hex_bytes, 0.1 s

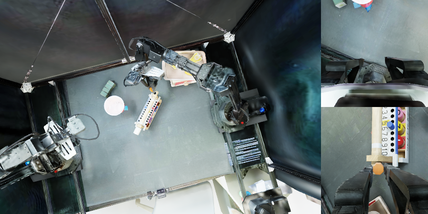R -39 816 161, 11 73 -67, -82 45 35, 12. L -359 749 -57, 8 99 7, 61 0 -79, 39. Camera 1002, 0 100 9, 100 0 0

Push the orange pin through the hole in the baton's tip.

8018027F8800800800FFF800800800800800800574
